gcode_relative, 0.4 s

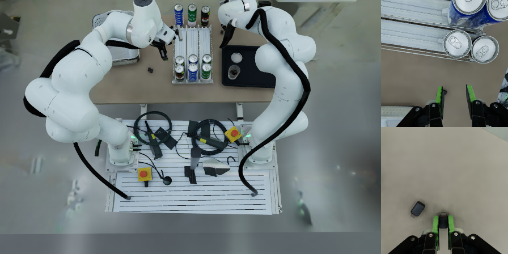R 656 -251 17, 0 0 -100, 40 -92 0, 14. L 391 131 175, -2 -11 -99, -98 -21 4, 40. Camera -242 6 1151, 24 0 -97, -1 -100 0

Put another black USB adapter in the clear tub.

T1 G91 G1 X-28.0 Y-0.9 Z38.9 A0.0 B0.3 C0.0 S0.1
T2 G91 G1 X5.5 Y44.7 Z-36.8 A2.0 B-0.7 C-10.0 S38.9
